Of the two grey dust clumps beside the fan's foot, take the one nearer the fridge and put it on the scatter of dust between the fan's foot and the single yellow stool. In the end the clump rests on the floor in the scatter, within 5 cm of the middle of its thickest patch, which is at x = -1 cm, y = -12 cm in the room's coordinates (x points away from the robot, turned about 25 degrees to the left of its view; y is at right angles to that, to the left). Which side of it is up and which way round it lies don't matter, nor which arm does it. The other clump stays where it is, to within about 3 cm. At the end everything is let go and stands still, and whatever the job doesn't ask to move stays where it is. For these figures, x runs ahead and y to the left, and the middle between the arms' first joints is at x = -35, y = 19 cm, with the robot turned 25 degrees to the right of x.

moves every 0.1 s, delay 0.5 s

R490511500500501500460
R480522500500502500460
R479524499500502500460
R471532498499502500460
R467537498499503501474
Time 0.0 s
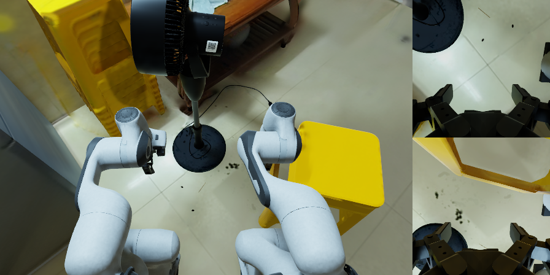C560 R551734361499600500499500400085e550649243 L439735359503600499504499400085e440650241

R463541499499503501484
R470534499498503501493
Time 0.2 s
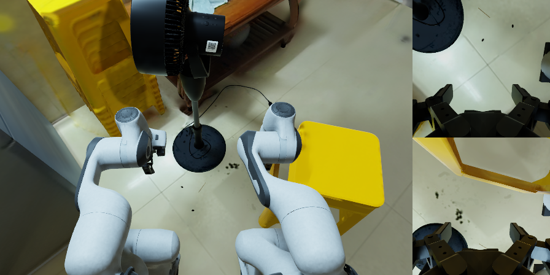C560 R550734361499600500499500400077e550649243 L439735359503600499504499400085e440650241

R470535498498503501500
R468535499498503501500
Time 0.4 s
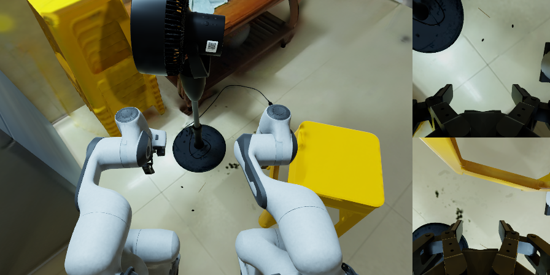C560 R547737361500600501499501400049e550649243 L439735359503600499504499400085e440650241

R464539499498504501500
R470533499498503501500
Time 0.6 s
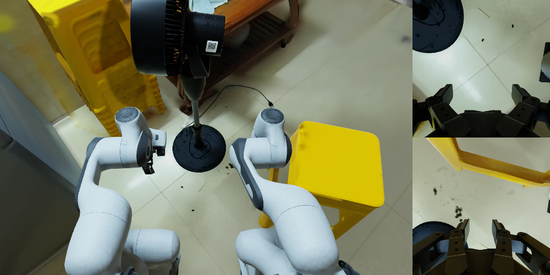C560 R542743361500600502498502400028e550649244 L439735359503600499504499400085e440650241

R469534498498503501500
R467535499498503502500
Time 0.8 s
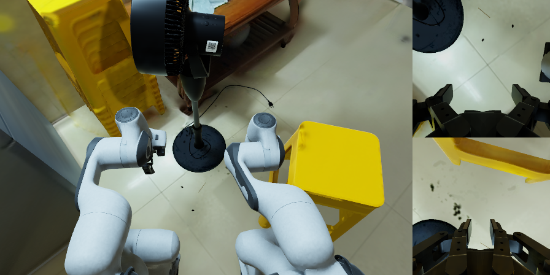C560 R539746360500600501498501400028e549648245 L439735359503600499504499400085e440650241

R462538498498504502500
R469532498498503501500
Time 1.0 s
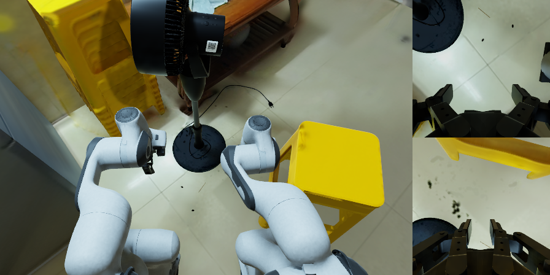C560 R535750361500600502497502400028e549647248 L439735359503600499504499400085e440650241

R467533497497503501500
R465534497498503501500
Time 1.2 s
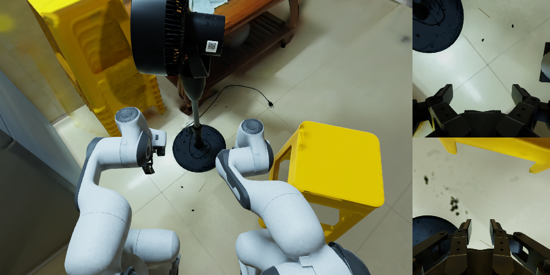C560 R531754360500600502496502400028e549646250 L439735359503600499504499400085e440650241

R461537497498504501500
R468531497498503501500
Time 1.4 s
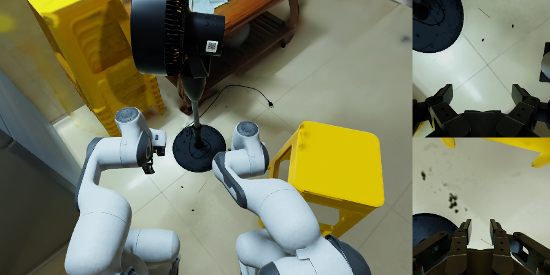C560 R527758361500600502495502400028e549645253 L439735359503600499504499400085e440650241

R466532496497503501500
R464532497497504502500
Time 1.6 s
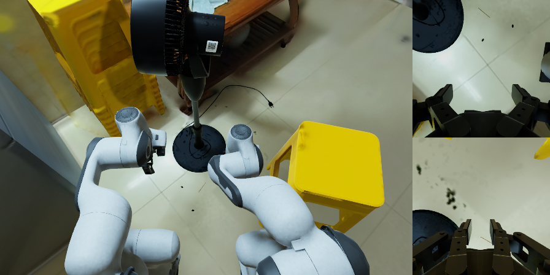C560 R523762360500600502494502400028e548644257 L439735359503600499504499400085e440650241

R458534498498504502500
R464528499497503502500
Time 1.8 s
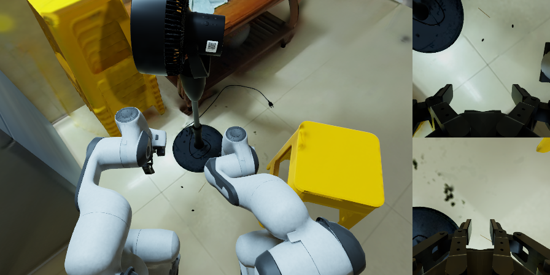C560 R518765360500600502494502400028e547643261 L439735359503600499504499400085e440650241

R462529499497503501500
R460529500497504501500
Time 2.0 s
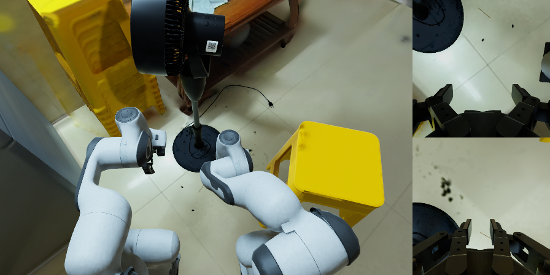C560 R514769360501600502493502400028e546643265 L439735359503600499504499400085e440650241

R456532501498504501500
R465527500498502500500
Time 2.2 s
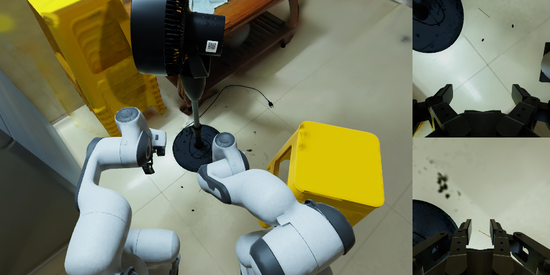C560 R509774359501600503492503400028e544642270 L439735359503600499504499400085e440650241

R463528500497502500500
R462529500497502500500
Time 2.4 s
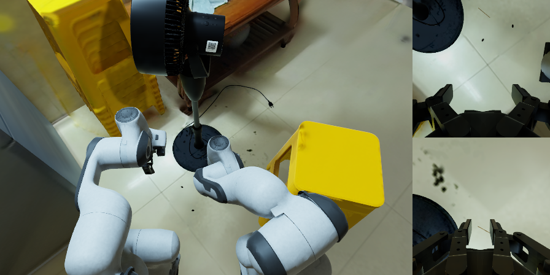C560 R504777359500600502491502400028e542642275 L439735359503600499504499400085e440650241

R456530501498502500500
R463526500
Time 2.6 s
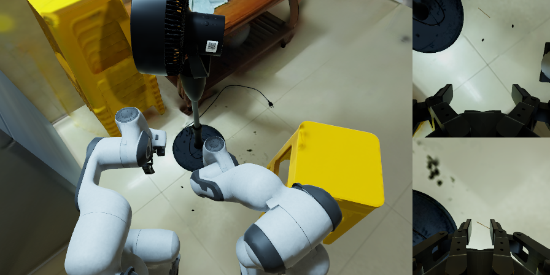C560 R500779359500600502489502401028e541642279 L439735359503600499504499400085e440650241

R461527499498502500500
R459527500
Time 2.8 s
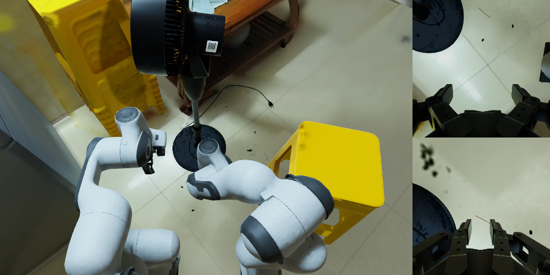C560 R494783358499600502488501401028e539643285 L439735359503600499504499400085e440650241

R457527500
R463525500498502500500
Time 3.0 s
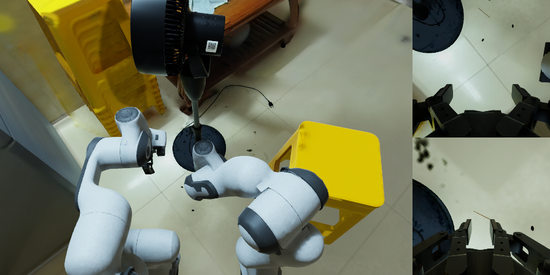C560 R489786359500600502487502401028e538643290 L439735359503600499504499400085e440650241

R467523500498502500500
R472521502
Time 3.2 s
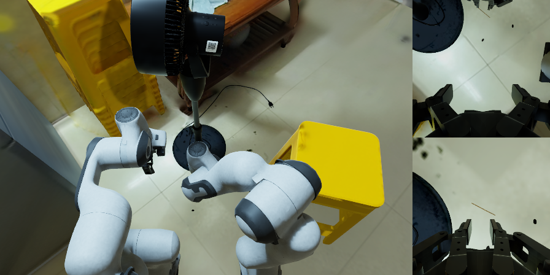C560 R485788358500600502487501401028e537644294 L439735359503600499504499400085e440650241

R475519502
R478517502
